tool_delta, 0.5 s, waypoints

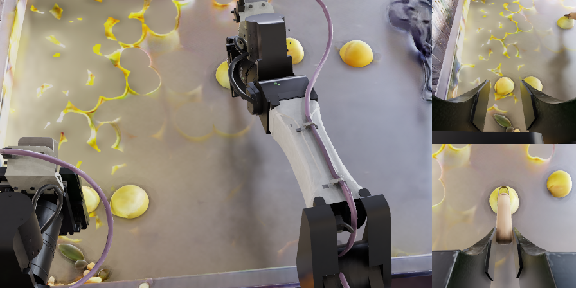R 63 772 687, -18 53 83, 98 0 21, 23. L -211 703 421, 0 22 98, 100 0 0, 47. Camera 852, 1 82 57, 100 -2 0

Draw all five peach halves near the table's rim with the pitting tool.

R468505449499479501477 L500500500500500500501
